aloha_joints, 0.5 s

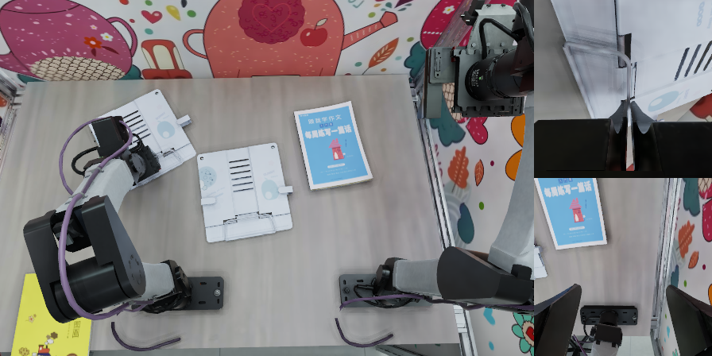R joints -12 85 110 -87 -6 -11, 276 -278 319, 48 1 -88, 1 -100 0, 87. L joints 19 87 40 -17 -4 -100, 321 315 37, 40 21 -89, 77 45 45, 3. Camera -23 28 810, 35 0 -94, -2 -100 -1
[0.331, 1.510, 0.695, -0.293, -0.067, -1.746, 0.03, -0.207, 1.490, 1.928, -1.516, -0.102, -0.191, 1.00]

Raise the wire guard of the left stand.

[0.330, 1.486, 0.701, -0.288, -0.098, -1.744, 0.00, -0.207, 1.490, 1.928, -1.516, -0.102, -0.191, 1.00]
